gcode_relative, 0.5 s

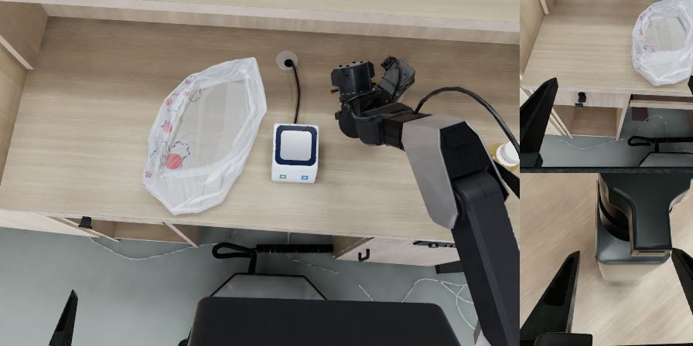R 560 -244 66, 60 -54 -58, -67 -74 0, 69. L 137 335 275, 95 -2 -30, -1 -100 3, 106. Camera 142 26 832, 30 0 -95, 1 -100 0

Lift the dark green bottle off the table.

T1 G91 G1 X1.6 Y-2.7 Z0.4 A0.1 B-0.2 C0.0 S54.7
